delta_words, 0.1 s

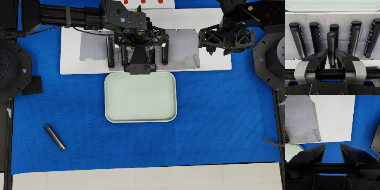R 235 830 298, 0 100 -4, 100 -1 -4, 36. L -8 870 331, 1 99 10, -100 1 -2, 16. Camera 925, 0 98 19, 100 0 0

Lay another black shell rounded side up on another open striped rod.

R right 0 close 1 L left 3 down 6 near 3 tipleft 1 close 16
